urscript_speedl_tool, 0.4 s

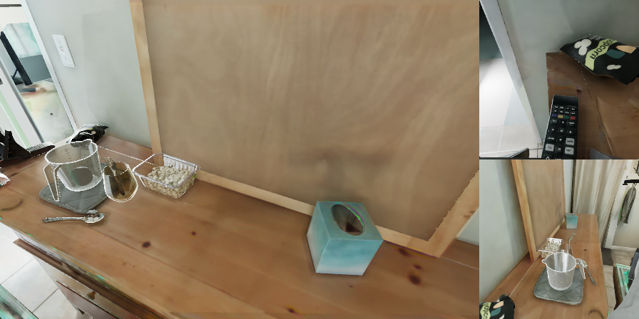R -795 502 734, 44 43 79, 87 0 -49, 73. Camera 531, 2 56 83, 100 -4 0

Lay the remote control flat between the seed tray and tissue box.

speedl(in_tool([-0.002, 0.002, 0.009, 0.00, 0.00, 0.00]), a=5)
rq_move(2)
